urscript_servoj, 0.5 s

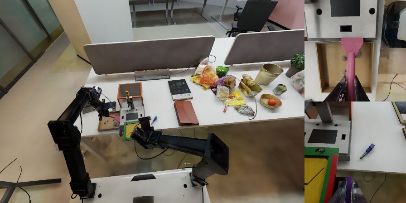R joints 61 88 59 -28 42 45, 279 -43 133, 77 2 -64, 3 -100 1, 6. L joints -6 120 113 -79 13 82, 417 220 120, 2 -24 -97, -100 -2 -1, 14. Camera -89 -68 831, 64 -3 -77, -9 -100 -3
servoj([1.0653, 1.5389, 1.0306, -0.4971, 0.7355, 0.7935]) # right
rq_move(238) # right
servoj([-0.1096, 2.0966, 1.9796, -1.3734, 0.2288, 1.4340]) # left
rq_move(215) # left

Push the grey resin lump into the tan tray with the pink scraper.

rq_move(255) # right
servoj([-0.0764, 2.0959, 2.0607, -1.4634, 0.2350, 1.4732]) # left
rq_move(255) # left
